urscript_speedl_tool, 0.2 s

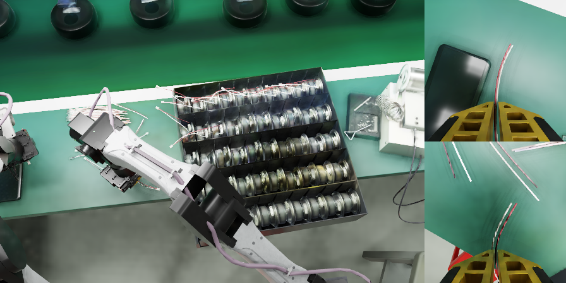R -202 877 271, 4 100 -3, 64 0 77, 2. L -483 863 339, -20 90 39, 89 0 46, 3. Camera 919, -2 92 38, 100 2 0

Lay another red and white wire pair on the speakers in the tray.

speedl(in_tool([0.001, 0.000, 0.006, 0.00, -0.01, -0.03]), a=5) # right
rq_move(255) # right
speedl(in_tool([-0.001, 0.002, 0.004, -0.03, -0.02, 0.02]), a=5) # left
rq_move(255) # left
